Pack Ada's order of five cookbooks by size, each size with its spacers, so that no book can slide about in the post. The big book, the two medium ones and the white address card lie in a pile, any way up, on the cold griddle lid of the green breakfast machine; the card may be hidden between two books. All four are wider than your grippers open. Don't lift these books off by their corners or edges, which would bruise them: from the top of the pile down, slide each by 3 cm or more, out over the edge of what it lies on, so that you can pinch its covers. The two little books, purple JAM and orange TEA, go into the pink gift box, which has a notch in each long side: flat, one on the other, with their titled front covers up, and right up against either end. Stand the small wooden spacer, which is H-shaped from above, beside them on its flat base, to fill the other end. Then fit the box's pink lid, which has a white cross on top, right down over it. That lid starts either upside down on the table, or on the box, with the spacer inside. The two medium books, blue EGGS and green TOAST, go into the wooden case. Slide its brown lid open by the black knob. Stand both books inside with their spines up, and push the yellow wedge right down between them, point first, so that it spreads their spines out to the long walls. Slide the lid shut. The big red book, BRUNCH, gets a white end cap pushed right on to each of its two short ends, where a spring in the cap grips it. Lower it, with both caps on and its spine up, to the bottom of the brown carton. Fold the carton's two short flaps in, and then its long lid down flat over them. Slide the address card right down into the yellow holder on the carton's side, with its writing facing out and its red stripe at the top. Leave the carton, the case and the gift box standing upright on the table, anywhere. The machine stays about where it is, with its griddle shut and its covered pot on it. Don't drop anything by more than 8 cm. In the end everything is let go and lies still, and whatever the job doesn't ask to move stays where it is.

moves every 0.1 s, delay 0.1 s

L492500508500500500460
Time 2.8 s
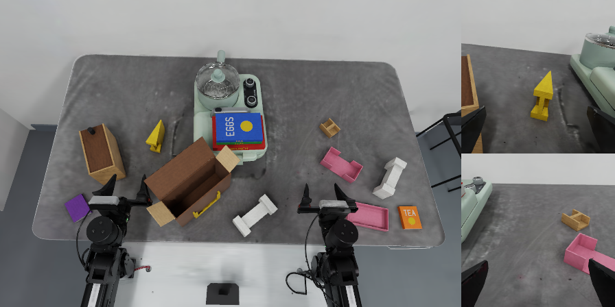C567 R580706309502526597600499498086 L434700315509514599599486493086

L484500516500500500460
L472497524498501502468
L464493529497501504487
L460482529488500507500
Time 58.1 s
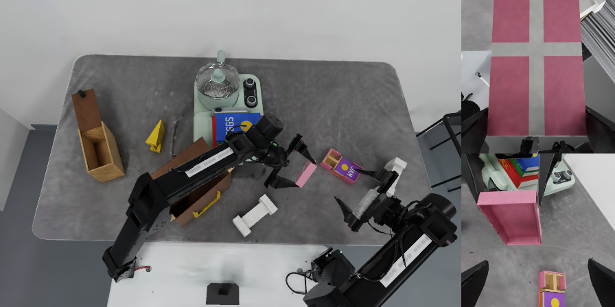C567 R586672300458558570554454571085 L564685309584546473552442563075

R519488512473515509500 L498514507535497510490
R512495516468519511500 L497512510535498511490
R505500522467524511500 L497510513535499513490
R500504525467528510500 L496510514534499514490
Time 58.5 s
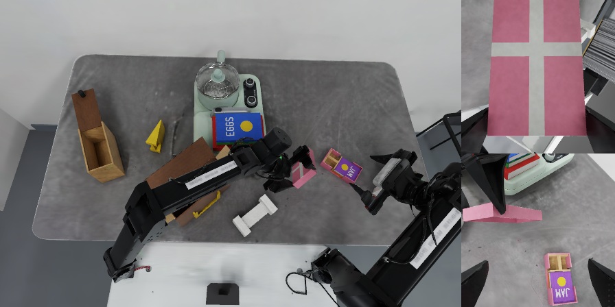C567 R592666307461572557568480571085 L564691310578563498559428536075

R500505515479520506500 L497509516534500515490
R503506503489512503500 L498508517534500515490
R503504497495505501500 L500508519533500517490
R501504497497502500500 L501509520532499518490
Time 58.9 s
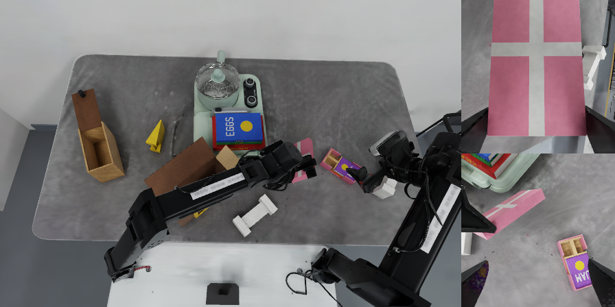C567 R592666313466581548581500558085 L564696314566570525572431505075

R501504497 L501508519532499519490
R501504497 L501507519532499520490
R501503497 L502505518531498521490
R500503498 L502503517530498521490
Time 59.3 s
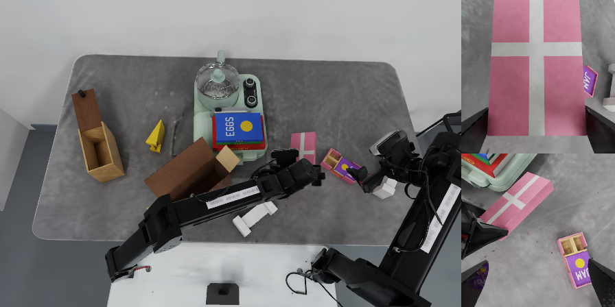C567 R593667313466581547582501557085 L566700319551569552585452480075

R491505513490511502500 L501501514528497521490
R482506528482522503500 L500500512526496520490
R474509536480531502500 L498498509520496516490
R469513534480535500500 L497497507515496512490
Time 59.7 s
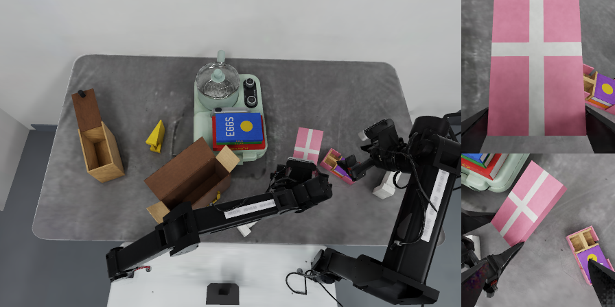C567 R587669319470588538589511545085 L568703322535558573594482469075

R465519528483537496500 L496495506509497507490
R463524523485539493500 L496496505505497503490
R471525517490537489500 L497496504503498501490
R480524513494534486500 L497497503503498501490
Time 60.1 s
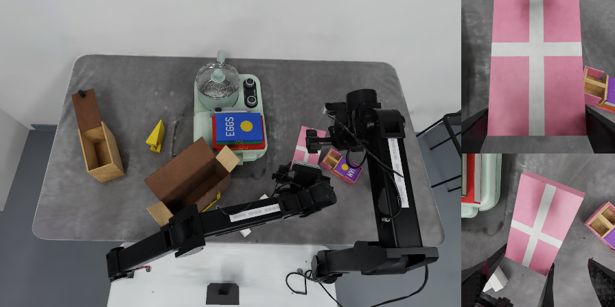C567 R572678329489596524599510503085 L568703322530554579595492469075

R493517509499526486500 L497497503502498500490
R500511508501520488500 L497497503
R505504506502512492500 L498498502
R504502504501505496500 L499498502
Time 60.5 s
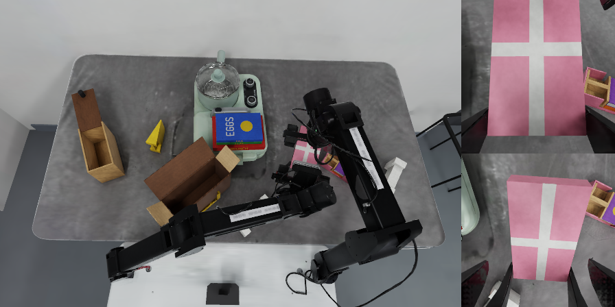C567 R567684331510598519596495474085 L567702323529553580595493470075

R504499503501502498500 L500498501
R503499503
R503499503
R503499502
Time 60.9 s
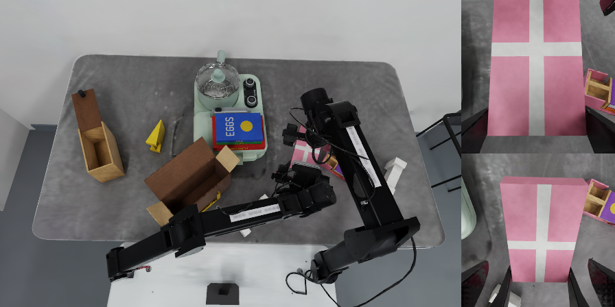C567 R567685331512597519596494472085 L567702323529553580595493470075

R503499502
R502499501
hold
hold
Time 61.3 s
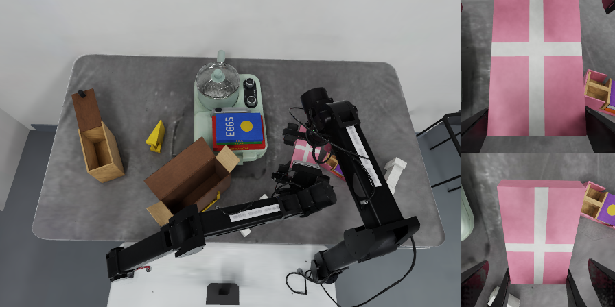C567 R568684332513597520595493471085 L567702323529552580595493470075

hold
R502509503
R504519506
R504525507500501500500
R503525508
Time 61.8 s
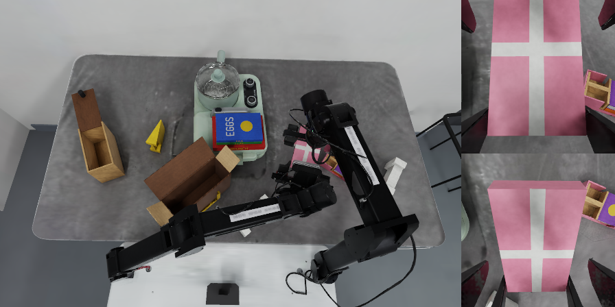C567 R569689333514597519595492470085 L567702323529552580595493470075

R502520507
R501515506
R499508503
R499504501
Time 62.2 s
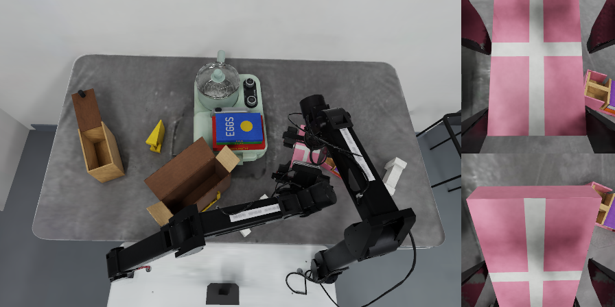C567 R571696334514597519595492469085 L567702323529552580595493470075

R499502500
R499501500
R498501500
R498501500
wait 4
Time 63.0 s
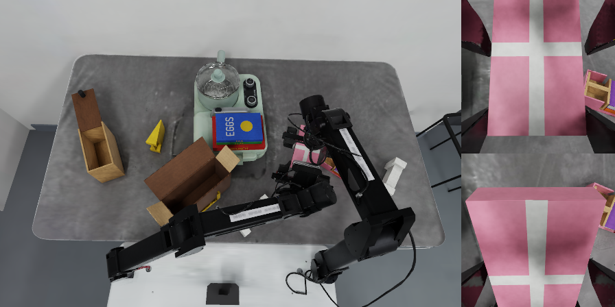C567 R571696335514597519595492469085 L567702323529552580595493470075

hold
R500501500500500500460
R500500500500500500460
R500500500500500500460
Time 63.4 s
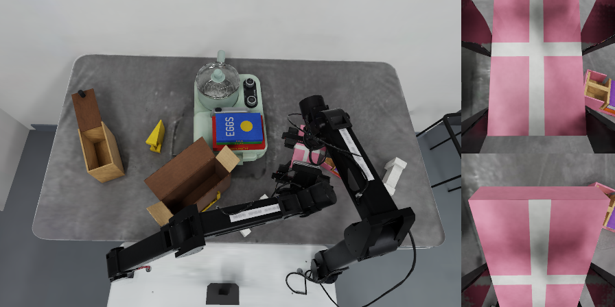C567 R570696335514597519595493469076 L567702323529552580595493470075

R501500500500500500460
R501500500500500500460
hold
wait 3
L499500500501500500514
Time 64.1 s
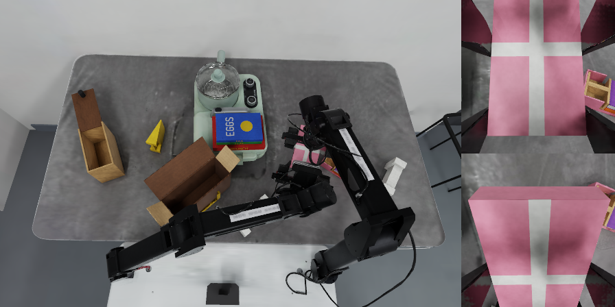C567 R570696335514597519595493469075 L567702323529552580595493470075

L499500500501500500512
L497494491500500500510
L495488481
L491483473
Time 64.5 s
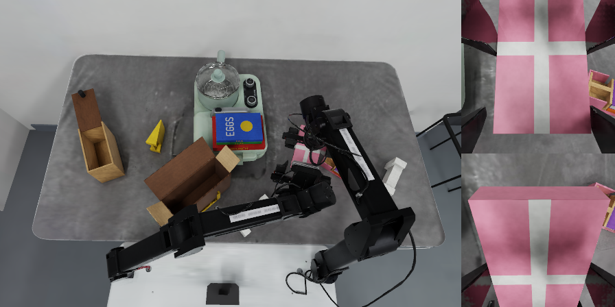C567 R571696335514597519595493470075 L566701322528552581596493471086

L488482471
R513500500 L473482485
R526500500 L459482499499498500500
R540501501498493496490 L450476512
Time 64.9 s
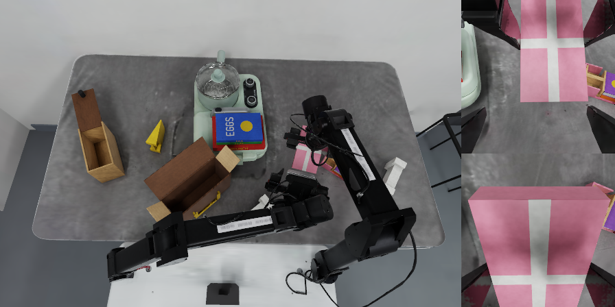C567 R572697334513597519595493469075 L560695314529552580595494470086

R544503503496485493490 L446473518499498498500
R541507502492476491490 L454466523498499497500
R536509502489470489490 L463461527498500496500
R531511502487468489490 L474463531498499496500
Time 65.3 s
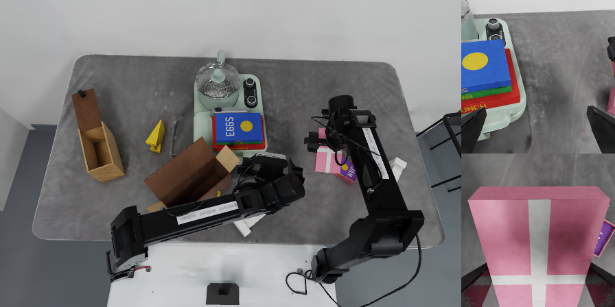C567 R590699334518597514598484488075 L538681324525551582597490476086

R528510502486468490490 L481466535498497496500
R526511501485468491490 L487477529498497497500
R524512501484468492490 L490487523498497498500
R523515500483468493490 L497499510
